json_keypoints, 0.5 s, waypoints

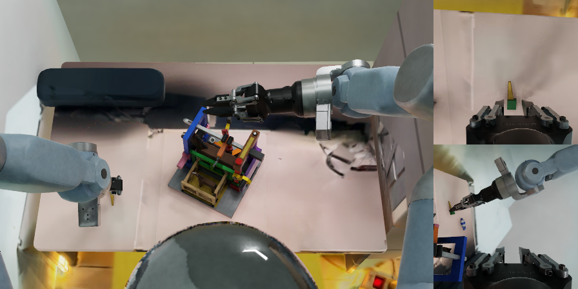R 544 -34 260, 12 97 -20, 13 18 98, 25. L 490 203 15, 28 -2 -96, 8 100 0, 31. Camera 5 8 1215, 43 -5 -90, -11 -99 0
{"right": {"points": [529.9, -151.0, 283.3, 541.4, -38.2, 238.0, 547.1, -30.2, 281.4]}, "left": {"points": [456.7, 205.8, 130.5, 492.1, 228.9, 15.4, 488.2, 178.1, 15.3]}}

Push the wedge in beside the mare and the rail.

{"right": {"points": [529.7, -150.9, 283.0, 541.2, -38.3, 237.5, 547.0, -30.1, 281.3]}, "left": {"points": [458.4, 205.9, 128.1, 492.6, 212.7, 12.9, 491.2, 192.8, 13.0]}}
